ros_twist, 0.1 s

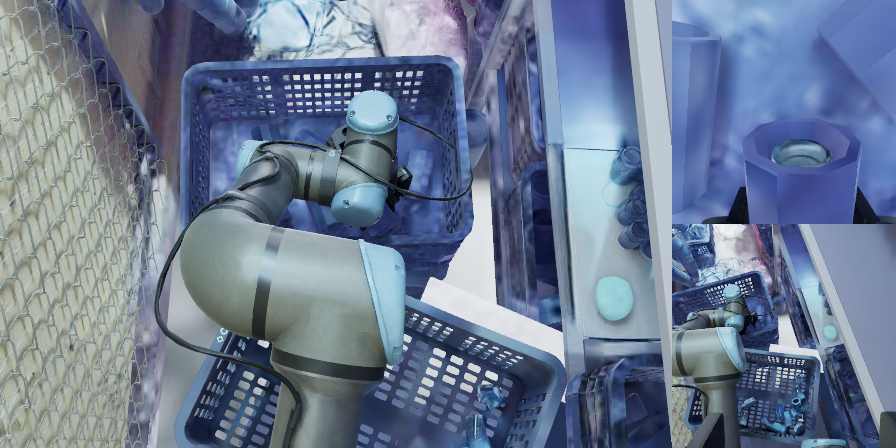R 262 -102 827, 46 -2 -89, -1 -100 2, 88. L 687 79 -230, -20 -11 -97, 73 -67 -7, 57. Camera 278 42 1205, 25 7 -97, 26 -97 0

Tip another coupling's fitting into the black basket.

right_twist: {linear: {x: 0.000, y: 0.000, z: 0.000}, angular: {x: 0.00, y: 0.00, z: 0.00}}
right_gripper: {position: 0.088}
left_twist: {linear: {x: -0.006, y: 0.001, z: -0.003}, angular: {x: 0.00, y: 0.00, z: 0.00}}
left_gripper: {position: 0.017}
